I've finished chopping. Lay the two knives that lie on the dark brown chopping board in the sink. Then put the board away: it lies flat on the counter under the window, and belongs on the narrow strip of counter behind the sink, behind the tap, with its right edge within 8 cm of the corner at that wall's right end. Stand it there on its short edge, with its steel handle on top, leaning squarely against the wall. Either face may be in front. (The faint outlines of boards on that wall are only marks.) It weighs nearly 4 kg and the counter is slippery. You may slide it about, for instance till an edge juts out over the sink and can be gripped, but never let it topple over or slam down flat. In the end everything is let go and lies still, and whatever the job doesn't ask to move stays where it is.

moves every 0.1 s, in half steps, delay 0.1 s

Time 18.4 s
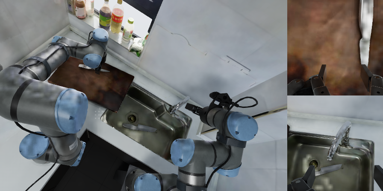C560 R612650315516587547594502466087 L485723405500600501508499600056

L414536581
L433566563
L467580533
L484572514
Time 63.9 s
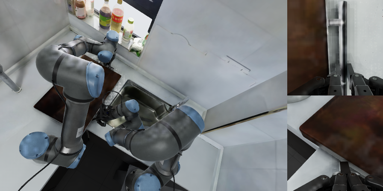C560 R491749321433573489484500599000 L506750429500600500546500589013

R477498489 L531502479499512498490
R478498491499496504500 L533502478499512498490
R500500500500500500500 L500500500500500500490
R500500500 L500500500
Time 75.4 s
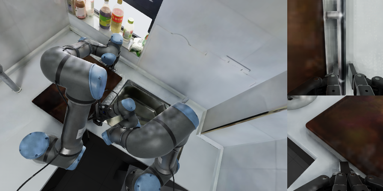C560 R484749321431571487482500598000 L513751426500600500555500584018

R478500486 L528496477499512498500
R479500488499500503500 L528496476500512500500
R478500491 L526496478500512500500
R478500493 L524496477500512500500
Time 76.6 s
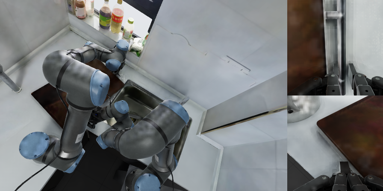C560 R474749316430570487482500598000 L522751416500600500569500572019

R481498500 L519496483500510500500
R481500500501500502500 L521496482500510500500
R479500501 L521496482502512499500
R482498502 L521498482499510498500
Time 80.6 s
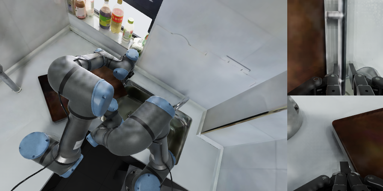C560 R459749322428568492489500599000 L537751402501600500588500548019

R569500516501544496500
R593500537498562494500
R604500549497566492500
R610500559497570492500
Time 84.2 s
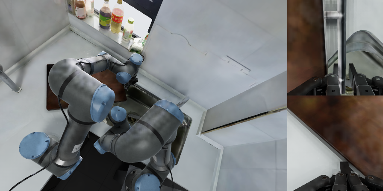C560 R481749344444575535554500584000 L543751391502600494598500521019

R490502508 L505500490496508499500
R490500508499496498500 L505500490496508499500
R488498508500496500500 L505500490495508498500
R489500506 L505500490495508498500
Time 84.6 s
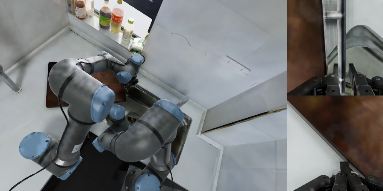C560 R480749345444576534552500586000 L544751389502600491599500517019

R491500505500496500500 L504502492496506499500
R493502505 L504502492496506501500
R492502507 L504502492496506499500
R494502506500498500500 L504502492497506499500
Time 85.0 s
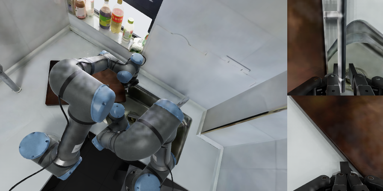C560 R478749346444576533550500587000 L545750388502599489599500513019

R495500504 L501502496
hold
hold
hold
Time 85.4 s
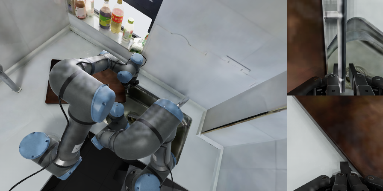C560 R478749346443576532549500587000 L545751387502599488599499511019

hold
R496500501 L499500496498502501500
R495500504 L501500496
R492500507499496498500 L502500493496506501500
R492502507 L504500492496506499500
R491502510 L504500492496508499500
R491500510500498500500 L504500492496508499500
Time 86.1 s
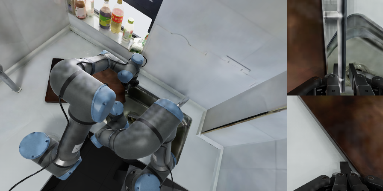C560 R476749348443576531548500588000 L545751386501599486600500508019

R489500510500496500500 L504500492496508499500
R491500510 L505500490496508499500
R491502510500496500500 L505500490496506499500
R491502511 L505500490496508499500
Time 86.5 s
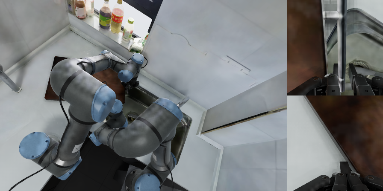C560 R474749349443576530546500589000 L545750384501599484600500503019

R491502511499496498500 L504500492496508499500
R491500511 L504502492497508499500
R491500511499496498500 L504502492497508499500
R491500511 L503502490496508499500
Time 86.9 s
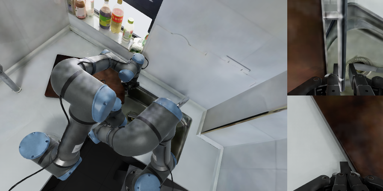C560 R473749351443577528544500590000 L546751383500598482600499498019

R491500511500496500500 L503500490496508499500
R491500511 L501500491496506501500
R492502513500496500500 L502500493498506501500
R490502514 L501500491498508501500
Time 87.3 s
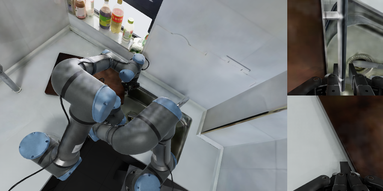C560 R471749353442577527542500591000 L546750381499598480600500494019

R493502515499496498500 L502500493497508499500
R492502513 L502500493497508499500
R492500513499496498500 L502500493498506501500
R492502513 L502500493498508501500
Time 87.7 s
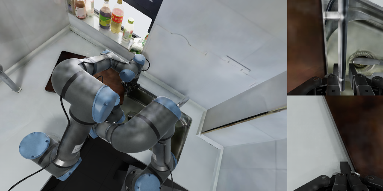C560 R469749356442577526540500592000 L546750380498598478599499489019

R493500515500496500500 L502500493498508501500
R493502515 L500500494498508501500
R493500515500496500500 L500500494498506501500
R493502515 L500500494500508500500
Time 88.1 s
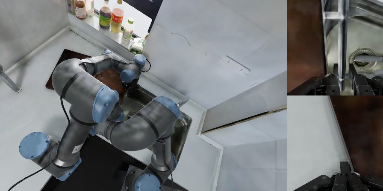C560 R468749358441577524538500592000 L546750379497597478599500484019

R493502515499496498500 L500502494500508500500
R493502515 L500502494500508500500
R494502515499496498500 L499500492500506500500
R494500515 L499500492500506500500
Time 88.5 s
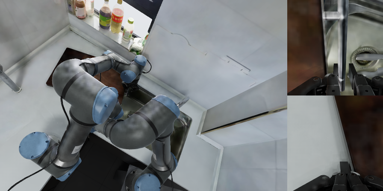C560 R466749361441578523536500593000 L546751378496597478598500480019

R496500512500496500500 L500500494
R497502510 L499498496500504500500
R498502505
hold
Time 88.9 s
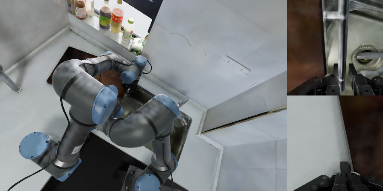C560 R465749363441577522534500594000 L545751377495597478597500477019

hold
hold
R511490483
R520478467
R535464437
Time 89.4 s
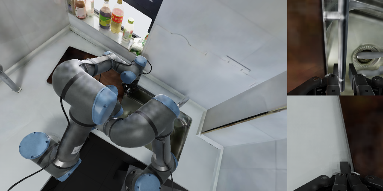C560 R467747361441578522535500594000 L545751377495597478597500477019

R540460420
R556462400501502504500 L499500496
R562466392503502508500 L497500492500502500500
R571466386503502508500 L493500481500506500500
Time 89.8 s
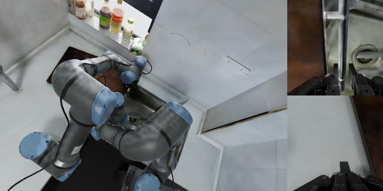C560 R477741345440576523536500593000 L545751377495597478597500477019

R571464388502500506500 L491500474500508500500
R581456398 L489500468500508500500
R588452406 L487500469500508500500
R595442420499496498500 L487500469500508500500
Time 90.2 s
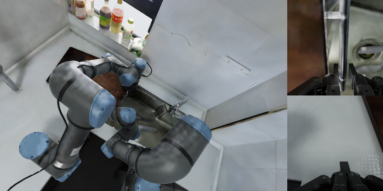C560 R489734328438574524536500593000 L544751372495597478596499473019

R600440429499494496500 L484500467500508500500
R604436439498494494500 L484500467500508500500
R606436444495494493500 L484500467500508500500
R609434447495494493500 L485500469503508501500
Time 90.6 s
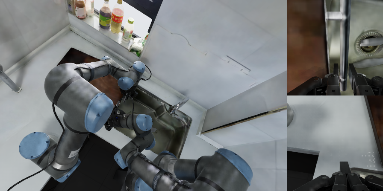C560 R510721314439577521533500594000 L541751365494597478594499467018

R609432447497494492500 L485500469503508501500
R606424457498498494500 L483500468504508499500
R605420466498500494500 L483500470506508498500
R600412484499508496500 L483500470509508497500
